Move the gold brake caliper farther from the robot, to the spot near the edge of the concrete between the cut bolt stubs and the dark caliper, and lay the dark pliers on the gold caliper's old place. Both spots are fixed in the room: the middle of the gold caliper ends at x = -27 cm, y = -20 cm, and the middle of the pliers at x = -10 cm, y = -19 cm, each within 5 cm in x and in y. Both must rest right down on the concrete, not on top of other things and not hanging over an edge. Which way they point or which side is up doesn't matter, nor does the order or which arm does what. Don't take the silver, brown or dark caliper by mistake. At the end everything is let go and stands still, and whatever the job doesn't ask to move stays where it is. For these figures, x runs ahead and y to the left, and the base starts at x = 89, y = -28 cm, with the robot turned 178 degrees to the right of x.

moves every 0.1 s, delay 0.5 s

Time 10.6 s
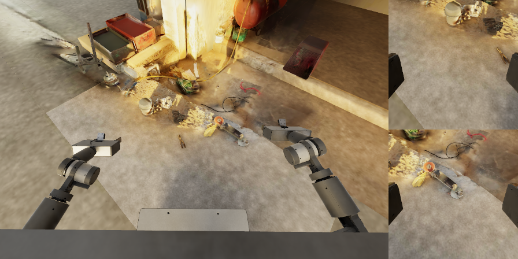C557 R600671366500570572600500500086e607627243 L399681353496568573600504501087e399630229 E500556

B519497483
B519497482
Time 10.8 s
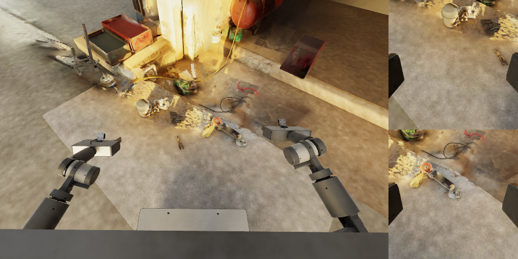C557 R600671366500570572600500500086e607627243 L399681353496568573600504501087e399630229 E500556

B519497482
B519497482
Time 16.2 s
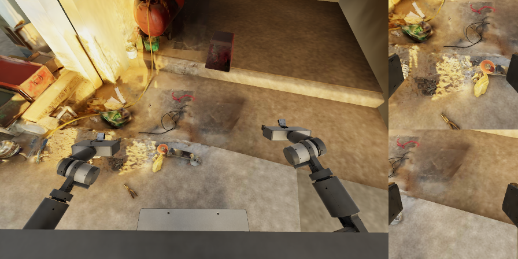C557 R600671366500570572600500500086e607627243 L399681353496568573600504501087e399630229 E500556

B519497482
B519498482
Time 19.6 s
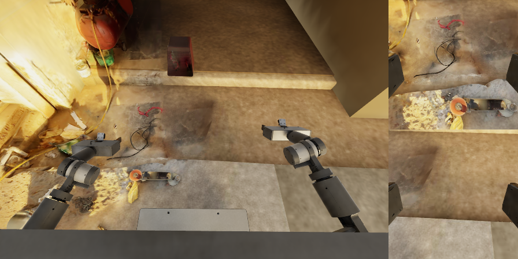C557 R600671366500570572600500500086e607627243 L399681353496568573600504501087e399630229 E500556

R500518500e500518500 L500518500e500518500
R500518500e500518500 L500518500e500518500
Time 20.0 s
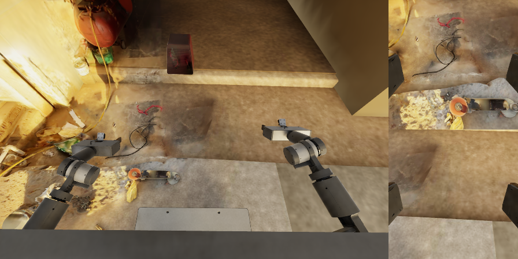C557 R600671366500570572600500500086e607627243 L399681353496568573600504501087e399630229 E500556

R500518500e500518500 L500517500e500517500
R500518500e500518500 L500518500e500517500
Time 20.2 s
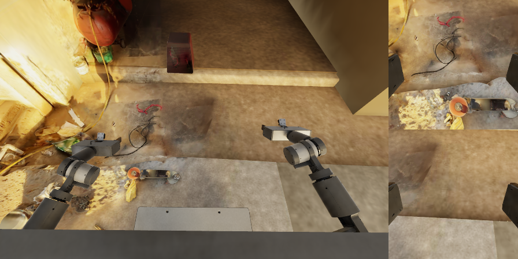C557 R600671366500570572600500500086e607627243 L399681353497568573600504501087e399630229 E500556

R500518500e500518500 L500518500e500518500
R500518500e500518500 L500518500e500518500
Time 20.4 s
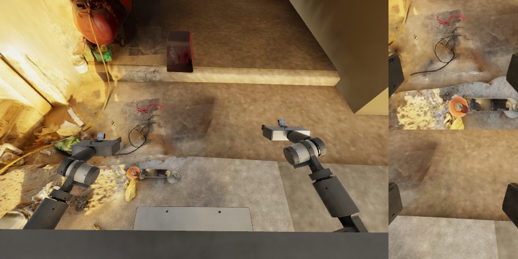C557 R600671366500570572600500500086e607627243 L399681353496568573600504501087e399630229 E500556

R500518499e500518500 L500518500e500518500
R500518500e500518500 L500518500e500518500
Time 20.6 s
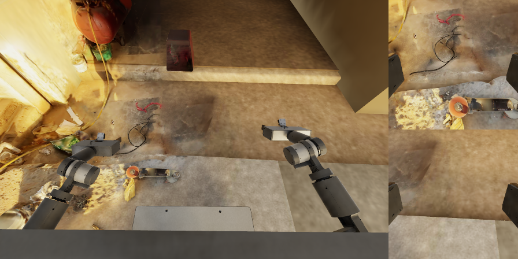C557 R600671366500570572600500500086e607627243 L399681353496568573600504501087e399630229 E500556

R500518500e500518500 L500518500e500518500
R500518500e500518500 L500518500e500518500
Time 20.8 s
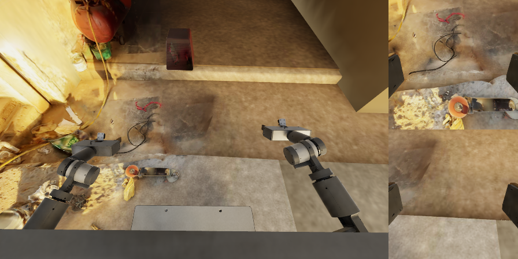C557 R600671366500570572600500500086e607627243 L399681353496568573600504501087e399630229 E500556

R500518500e500518500 L500518500e500518500
R500518500e500517500 L500518500e500517500
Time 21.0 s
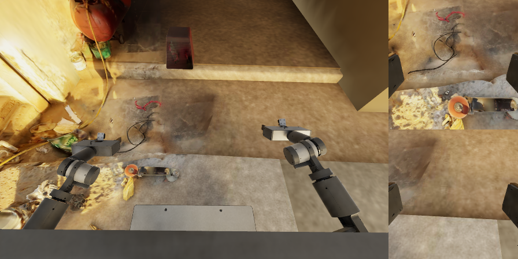C557 R600671366500570572600500500086e607627243 L399681353496568573600504501087e399630229 E500556

R500518500e500518500 L500518500e500517500
R500518500e500518500 L500517500e500518500
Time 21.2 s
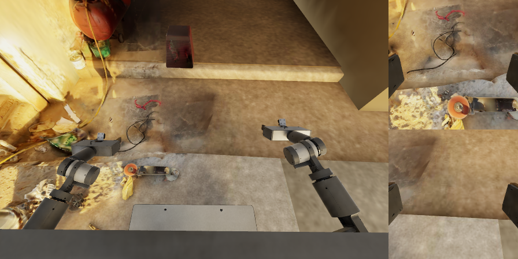C557 R600671366500570572600500500086e607627243 L399681353496568573600504501087e399630229 E500556

R500518500e500518500 L500518500e500518500
R500518500e500518500 L500518500e500518500
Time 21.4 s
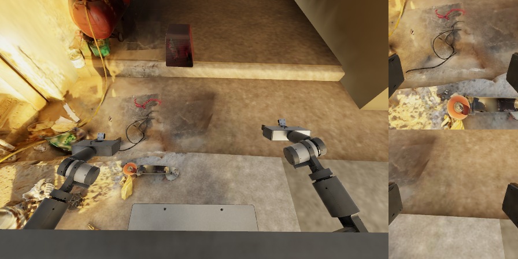C557 R600671366500570572600500500086e607627243 L399681353496568573600504501087e399630229 E500556

R501518500e500518500 L500517500e500518500
R500517500e500518500 L500518500e500518500
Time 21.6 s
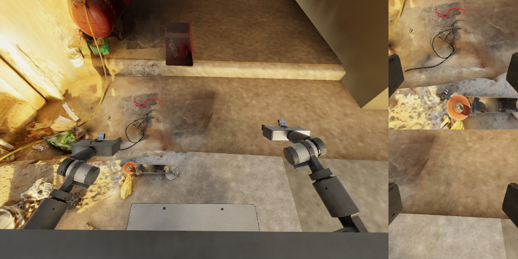C557 R600671366500570572600500500086e607627243 L399681353497568573600504501087e399630229 E500556

R500518500e500518500 L500518500e500518500
R500518500e500518500 L500518500e500518500
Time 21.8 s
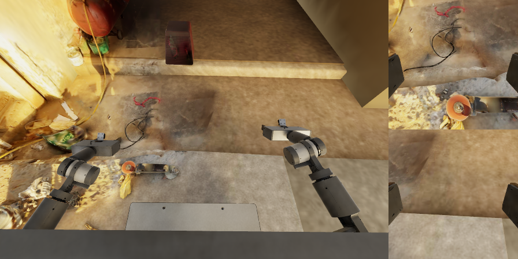C557 R600671366500570572600500500086e607627243 L399681353496568573600504501087e399630229 E500556

R500518500e500518500 L500518500e500518500
R500518500e500518500 L500518500e500518500
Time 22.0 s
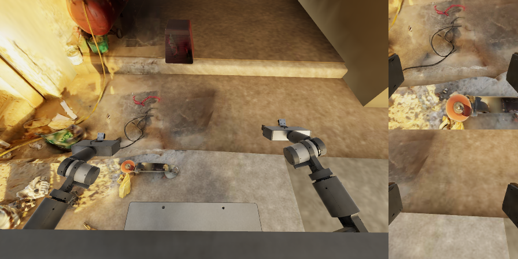C557 R600671366500570572600500500086e607627243 L399681353496568573600504501087e399630229 E500556

R500518500e500518500 L500518500e500518500
R500518499e500518500 L500518500e500518500
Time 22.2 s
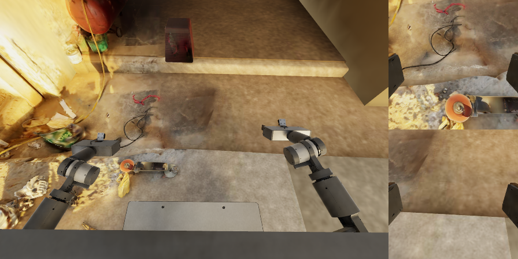C557 R600671366500570572600500500086e607627243 L399681353496568573600504501087e399630229 E500556

R500518500e500518500 L500518500e500518500
R500518500e500518500 L500518500e500518500
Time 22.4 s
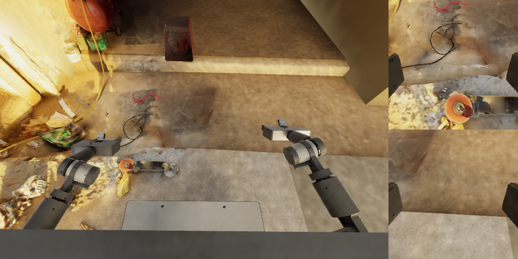C557 R600671366500570572600500500086e607627243 L399681353496568573600504501087e399630229 E500556

R500518500e500518500 L500518500e500518500
R500518500e500518500 L500518500e500518500
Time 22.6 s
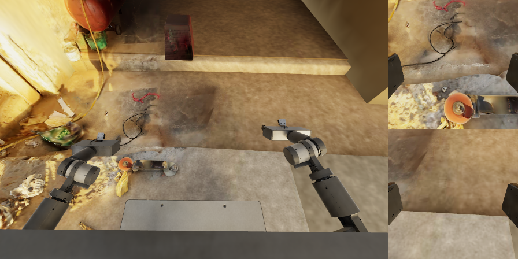C557 R600671366500570572600500500086e607627243 L399681353496568573600504501087e399630229 E500556

R500518500e500518500 L500518500e500518500
R500518500e500518500 L500518500e500517500
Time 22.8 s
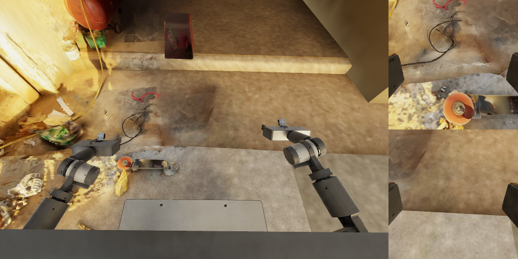C557 R600671366500570572600500500086e607627243 L399681353496568573600504501087e399630229 E500556

R500518500e500517500 L500517500e500517500
R500518500e500518500 L500517500e500518500
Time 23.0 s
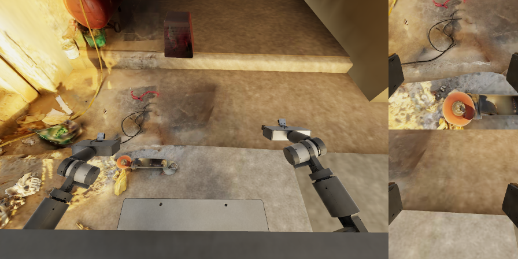C557 R600671366500570572600500500086e607627243 L399681353496568573600504501087e399630229 E500556

R500518500e500518500 L500518500e500518500
R500518500e500518500 L500518501e500518500
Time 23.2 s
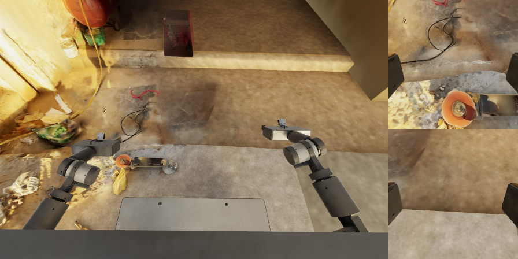C557 R600671366500570572600500500086e607627243 L399681353496568573600504501087e399630229 E500556

R500518500e500518500 L500518500e500518500
R500518500e500518500 L500518500e500518500
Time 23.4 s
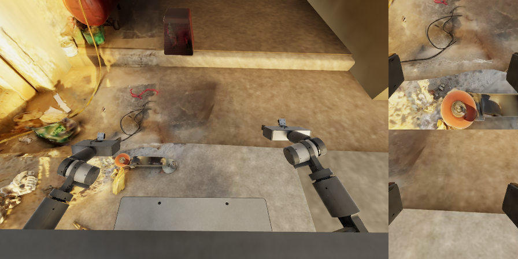C557 R600671366500570572600500500086e607627243 L399681353496568573600504501087e399630229 E500556

R500518500e500518500 L500518500e500518500
R500518500e500518500 L500518500e500518500
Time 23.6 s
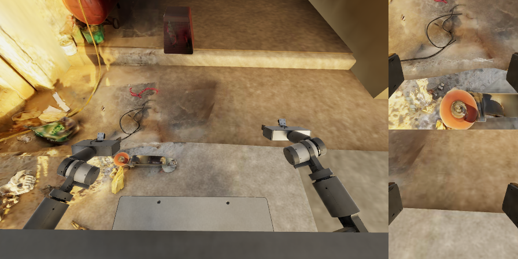C557 R600671366500570572600500500086e607627243 L399681353496568573600504501087e399630229 E500556

R500518500e500518500 L500518500e500518500
R500512500e500512500 L500512500e500512500
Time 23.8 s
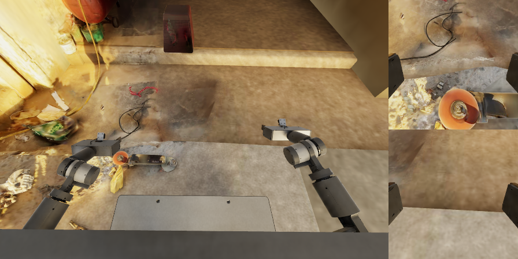C557 R600671366500570572600500500086e607627243 L399681353496568573600504501087e399630229 E500556

R500506500e500506500 L500506500e500506500
R500502500e500503500 L500503500e500503500
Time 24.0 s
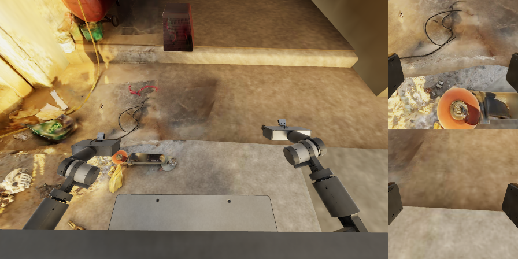C557 R600671366500570572600500500086e607627243 L399681353496568573600504501087e399630229 E500556

R500502500e501504500 L499502500e500504500
R500503500e501505500 L499503500e500505500
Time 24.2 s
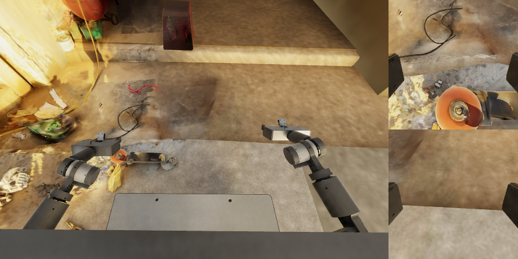C557 R600671366500570572600500500086e607627243 L399681353496568573600504501087e399629229 E500556

R500503500e500506500 L500503500e500506500
R500503500e500505500 L500503500e500505500
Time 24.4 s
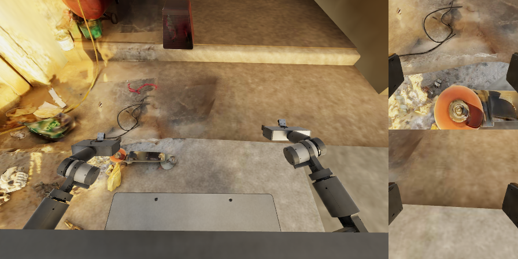C557 R600672366500570572600500500086e607627243 L399681353497568573600504501087e399630229 E500556

R500502500e500503500 L500502500e500503500
R500503500e500504500 L500503500e499504500
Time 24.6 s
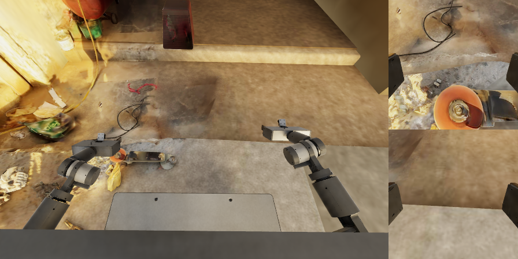C557 R600672366500570572600500500086e607627243 L399682353496568573600504501087e399630229 E500556

R500503500e500505500 L500503500e499505500
R500503500e501506501 L500503500e500506500
